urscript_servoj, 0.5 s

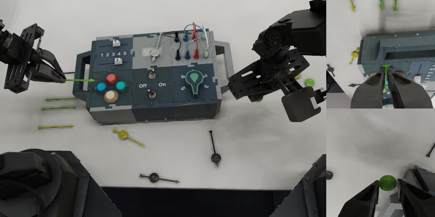R joints 35 -3 48 -1 43 -170, 210 -138 125, 2 2 -100, -45 89 1, 22. L joints 22 -2 45 -28 62 -50, 246 299 144, -2 -44 -90, 100 -3 0, 2. Camera -105 6 706, 44 9 -90, 3 -100 -8
servoj([0.6172, -0.0546, 0.8388, -0.0158, 0.7536, -2.9616]) # right
rq_move(172) # right
servoj([0.3847, -0.0283, 0.7806, -0.4854, 1.0745, -0.8792]) # left
rq_move(246) # left

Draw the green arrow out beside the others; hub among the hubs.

servoj([0.4040, 0.0314, 0.8504, -0.0198, 0.6732, -2.9327]) # right
rq_move(184) # right
servoj([0.5278, 0.1079, 0.5737, -0.4241, 1.1534, -0.8549]) # left
rq_move(255) # left
